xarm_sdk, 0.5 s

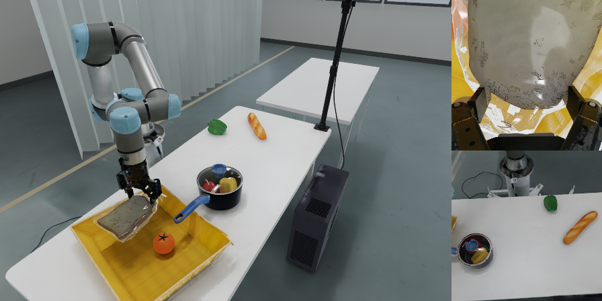R 684 -149 112, 0 0 -100, -75 -66 0, 78. Camera 1431 -243 763, -74 40 -54, 47 88 0
arm.set_servo_cartesian([683.8, -148.6, 111.6, -179.8, 0.0, -48.5])
arm.set_gripper_position(750)

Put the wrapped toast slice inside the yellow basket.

arm.set_servo_cartesian([683.6, -149.3, 29.8, -179.9, 0.1, -48.4])
arm.set_gripper_position(426)
